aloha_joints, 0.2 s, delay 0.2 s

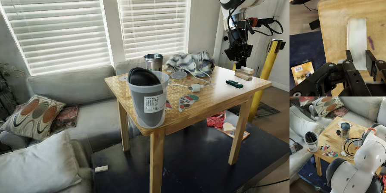R joints -26 2 5 -114 0 92 2, 414 -159 51, -38 16 -91, 38 92 0, 25. Camera 163 590 284, 70 -53 -48, -63 -78 -7
[-0.459, 0.035, 0.089, -1.994, -0.003, 1.607, 0.038, 0.28]

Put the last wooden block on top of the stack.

[-0.458, 0.058, 0.090, -1.980, -0.010, 1.604, 0.035, 0.61]
